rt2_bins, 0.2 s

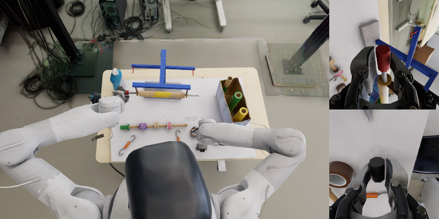R 306 -208 26, 1 -4 -100, -100 2 -1, 23. L 503 173 269, 70 -5 -71, 71 -4 71, 21. Camera 8 -3 1213, 40 -1 -92, -2 -100 1

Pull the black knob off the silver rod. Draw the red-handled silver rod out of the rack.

0 128 128 122 127 128 128 222 128 128 128 128 128 128 225
